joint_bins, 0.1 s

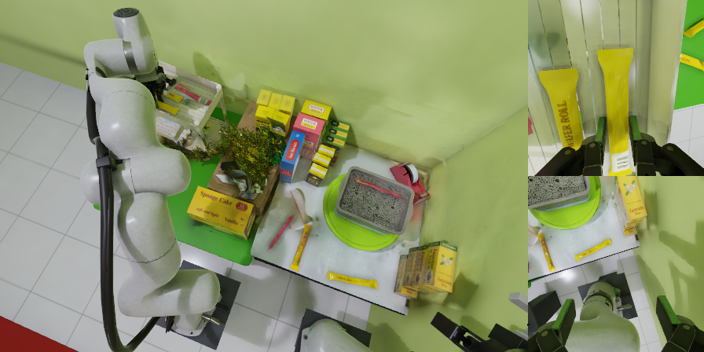R joints -14 -75 -10 -138 -9 79 -4, 149 -369 506, 25 -7 -97, -26 -96 0, 91. L joints 23 34 11 -75 0 101 130, 575 624 237, -16 2 -99, -98 10 17, 30. Camera 107 26 1134, 33 12 -93, 34 -94 0

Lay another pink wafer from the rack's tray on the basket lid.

128 128 128 128 128 128 128 255 128 127 128 129 128 127 128 82
